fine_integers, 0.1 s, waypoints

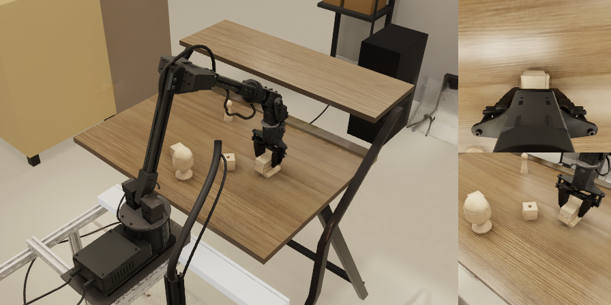R 340 -48 38, 1 0 -100, -10 -100 -1, 38. Camera -478 -615 792, 61 52 -60, 64 -77 0
34042,-4753,3822,-31330,1499,-228,3841

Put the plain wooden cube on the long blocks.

34042,-4753,4822,-31335,1452,-285,5060
